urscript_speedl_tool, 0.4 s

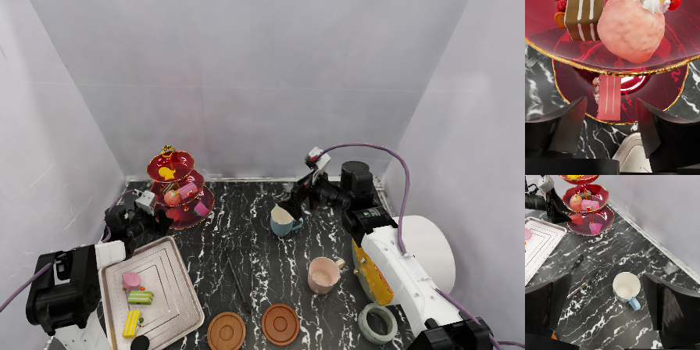R 80 546 475, -77 22 60, 62 1 79, 94. L -363 786 561, 39 33 86, 91 -2 -41, 62. Camera 857, 0 71 70, 100 0 0

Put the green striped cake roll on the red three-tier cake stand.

speedl(in_tool([0.000, 0.000, 0.000, 0.00, 0.00, 0.00]), a=5) # right
rq_move(1) # right
speedl(in_tool([0.000, 0.002, -0.001, 0.00, 0.01, 0.01]), a=5) # left
rq_move(87) # left
